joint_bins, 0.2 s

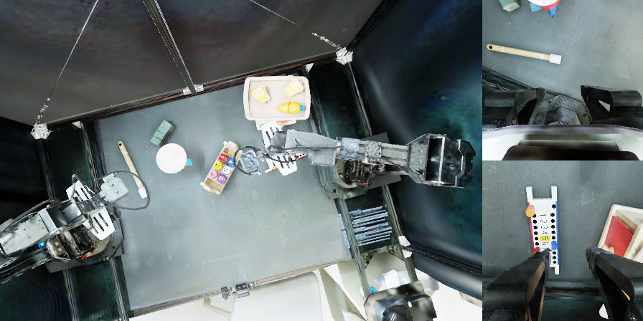R joints -24 -16 27 0 73 -33, 117 -208 184, 4 7 -100, 99 16 6, 29. L joints 19 -32 27 1 89 -5, 74 279 253, 4 -9 -100, -92 -39 0, 45. Camera 41 -83 1002, 9 -3 -100, -25 -97 0

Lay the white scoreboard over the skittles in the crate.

123 114 169 128 99 123 123 128 128 128 128 128 128 194
